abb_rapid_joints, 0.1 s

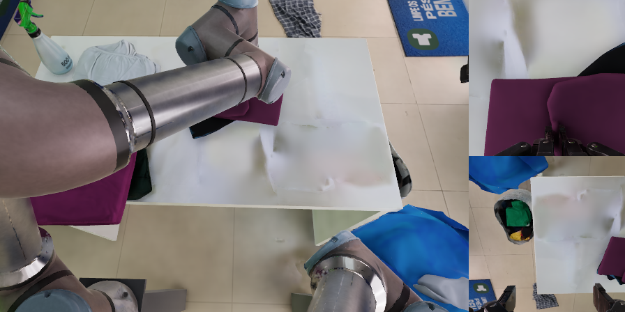R joints 44 -126 111 -94 -71 -42, 371 -375 409, 45 1 -89, 1 100 1, 88. L joints 51 -61 92 -122 -94 -31, 581 -14 82, -1 -8 -100, 12 99 -9, 9. Camera 76 -3 749, 41 3 -91, 3 -100 -2
T_ROB_R: MoveAbsJ [43.6,-126.0,111.1,-93.8,-70.8,-42.0], vmax, fine, tool0;
T_ROB_R: g_MoveTo 87.6;
T_ROB_L: MoveAbsJ [51.1,-61.2,91.7,-122.5,-94.3,-31.3], vmax, fine, tool0;
T_ROB_L: g_MoveTo 9.1;

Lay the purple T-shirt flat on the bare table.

T_ROB_L: MoveAbsJ [55.1,-65.2,92.5,-122.7,-101.2,-27.8], vmax, fine, tool0;
T_ROB_L: g_MoveTo 0.0;
